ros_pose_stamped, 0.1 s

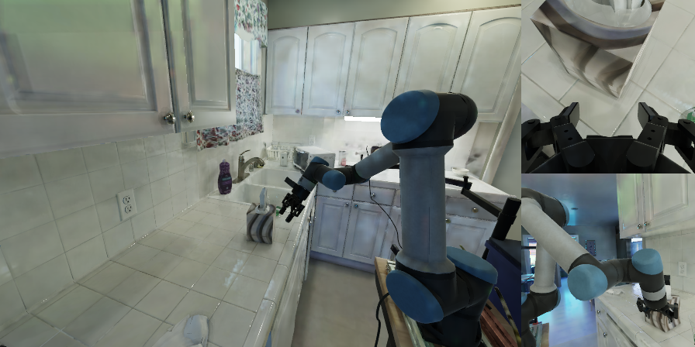R 517 -268 82, 45 30 -84, 54 -84 -1, 68. Camera 397 584 551, 26 -92 -30, -96 -28 2
pose: {position: {x: 0.5174, y: -0.2682, z: 0.0819}, orientation: {x: -0.920, y: -0.268, z: -0.271, w: 0.084}}
gripper: {position: 0.0676}

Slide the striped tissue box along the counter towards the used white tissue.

pose: {position: {x: 0.5271, y: -0.2614, z: 0.0698}, orientation: {x: -0.915, y: -0.263, z: -0.292, w: 0.087}}
